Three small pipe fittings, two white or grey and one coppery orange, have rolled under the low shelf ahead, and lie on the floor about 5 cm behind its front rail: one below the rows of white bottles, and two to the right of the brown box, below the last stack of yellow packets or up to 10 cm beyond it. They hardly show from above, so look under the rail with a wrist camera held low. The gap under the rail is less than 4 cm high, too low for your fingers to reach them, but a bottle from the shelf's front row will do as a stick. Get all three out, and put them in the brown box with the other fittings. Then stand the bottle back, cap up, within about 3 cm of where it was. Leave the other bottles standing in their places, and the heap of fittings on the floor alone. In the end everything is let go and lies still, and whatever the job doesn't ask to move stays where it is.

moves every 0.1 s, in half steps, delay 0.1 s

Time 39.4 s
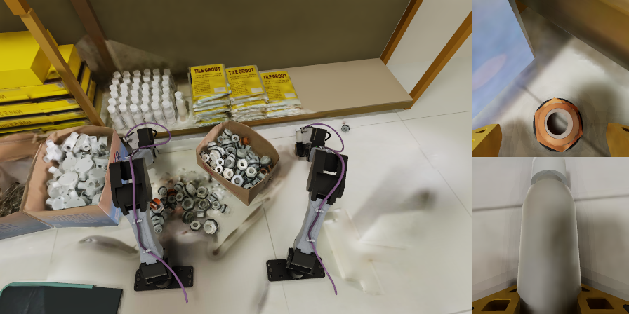C557 R577743425498571570600497506027 L390737411445569547565501576071

R466490509508482503490 L493526521
R473490508508488503490 L495520521
R477490509506490503490 L497516522
R476490511506490503490 L497516522
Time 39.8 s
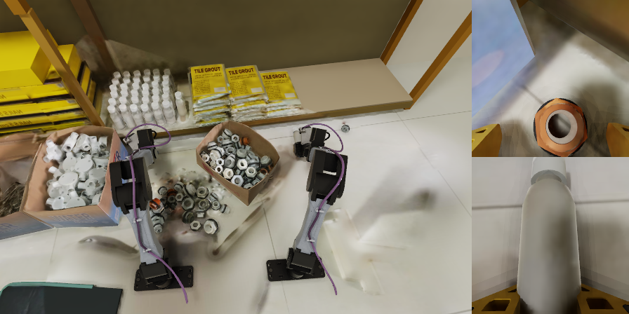C557 R576743424495571570599497510026 L389738411445569546565501576071

R478490511508490503490 L497516520
R480490511506492503490 L500514516
R488490510506496501490 L501508508
R497490510 L499502506
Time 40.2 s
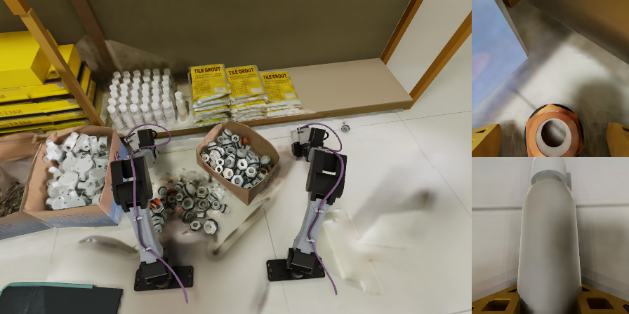C557 R573743425491571570599498514027 L389740413445569547566501575071

R501492508 L499498504
R503494507
R503496505
R504498503
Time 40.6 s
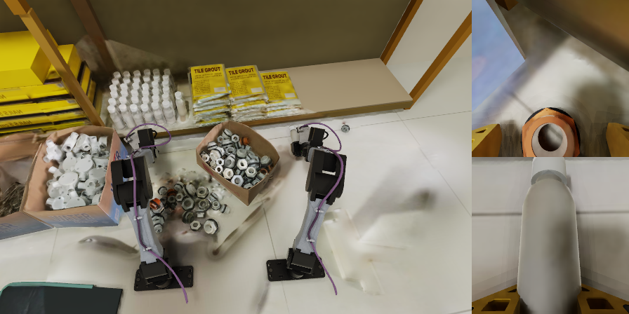C557 R573742426491569572599498515027 L389740413445569548566500575071

hold
hold
hold
hold
L500500498500500500460
